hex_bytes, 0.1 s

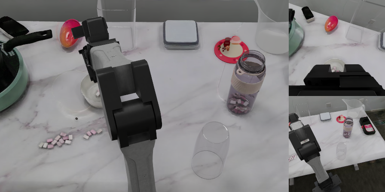R -121 873 746, -18 79 59, 93 -5 36, 7. Camera 941, 0 79 62, 100 0 0

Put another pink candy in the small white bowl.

7C47F081F7FF7DB80FFFF
